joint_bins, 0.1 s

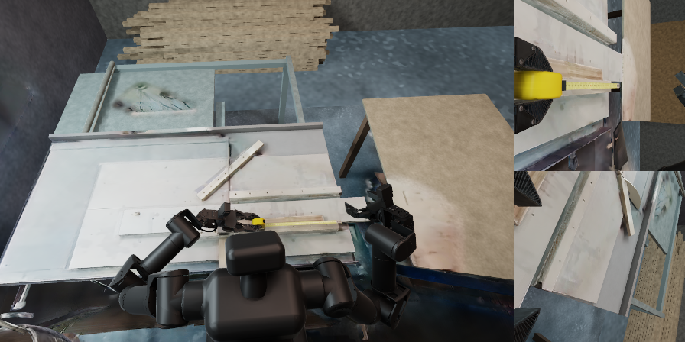R joints 9 -34 -49 -145 12 82 88, 372 -433 237, 74 32 -59, 41 -91 1, 108. L joints -19 46 -38 -123 29 25 -46, 337 -36 105, 0 -94 -34, -100 0 0, 32. Camera -137 3 1248, 55 -4 -84, -6 -100 0

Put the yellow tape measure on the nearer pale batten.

128 128 128 128 128 128 128 255 128 128 127 128 126 129 129 0
